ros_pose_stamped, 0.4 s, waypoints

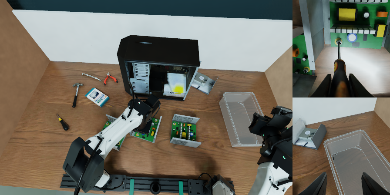R 274 -408 286, 85 -23 -47, -28 -96 -5, 39. L 244 101 138, 5 9 -99, -25 -96 -10, 19. Camera 6 48 870, 50 3 -87, 6 -100 0
right_pose: {position: {x: 0.2738, y: -0.4084, z: 0.2861}, orientation: {x: 0.846, y: -0.136, z: 0.513, w: 0.052}}
right_gripper: {position: 0.0385}
left_pose: {position: {x: 0.2435, y: 0.1007, z: 0.1381}, orientation: {x: -0.991, y: 0.126, z: -0.021, w: 0.049}}
left_gripper: {position: 0.0194}

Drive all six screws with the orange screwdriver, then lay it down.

right_pose: {position: {x: 0.2739, y: -0.4081, z: 0.2864}, orientation: {x: 0.846, y: -0.138, z: 0.512, w: 0.054}}
right_gripper: {position: 0.0393}
left_pose: {position: {x: 0.2377, y: 0.1005, z: 0.1288}, orientation: {x: -0.827, y: 0.559, z: 0.012, w: 0.057}}
left_gripper: {position: 0.0000}
